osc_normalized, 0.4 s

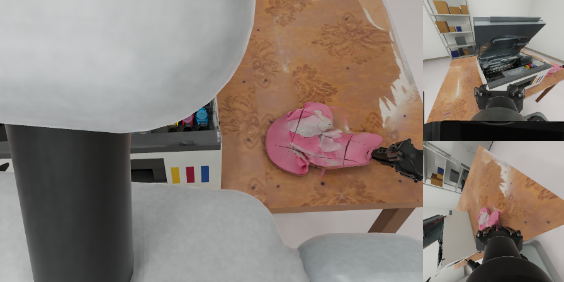R 468 -397 65, 49 56 -67, -29 -63 -72, 10. L 299 325 233, 79 -24 -56, -28 -96 2, 89. Camera -119 -109 1028, 52 5 -85, 9 -100 0

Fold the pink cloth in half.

[-0.029, -0.130, -0.003, -0.023, 0.009, 0.045, 1.00, 0.000, 0.000, 0.000, 0.000, 0.000, 0.000, -1.00]
